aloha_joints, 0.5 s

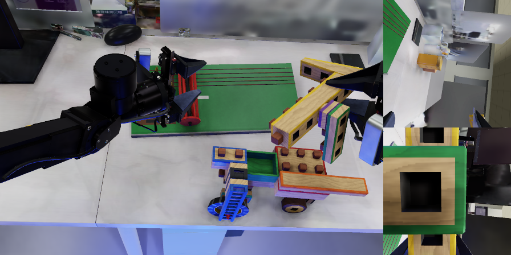R joints -12 83 84 -53 -69 -135, 350 -209 316, 40 87 -30, 22 22 95, 31. L joints -28 99 64 28 23 -90, 439 1 225, 63 -76 -15, 16 -6 98, 66. Camera -10 8 700, 57 0 -82, 7 -100 5
[-0.487, 1.731, 1.125, 0.482, 0.395, -1.579, 0.75, -0.217, 1.455, 1.472, -0.919, -1.202, -2.365, 0.36]

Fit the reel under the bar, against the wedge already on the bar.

[-0.619, 1.951, 1.482, -0.140, -0.085, -1.140, 0.77, -0.257, 1.439, 1.465, -0.988, -1.231, -2.415, 0.00]
